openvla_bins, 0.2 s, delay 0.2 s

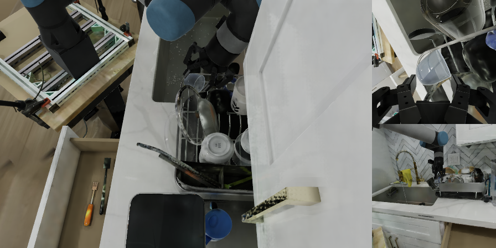R 30 -123 685, -46 44 77, 81 57 15, 55. Camera 951, -1 -46 -89

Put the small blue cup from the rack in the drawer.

128 120 111 128 128 128 44
